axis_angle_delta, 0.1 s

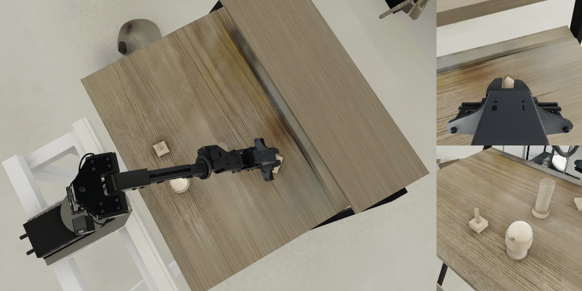R 438 -104 70, 60 -16 -79, -27 -96 -1, 18. Camera 265 -151 930, 9 16 -98, 88 -48 0

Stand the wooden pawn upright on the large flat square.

position: 0.0 -0.1 -1.0; rotation: -0.18 0.97 0.14 1.7; gripper: 0.4
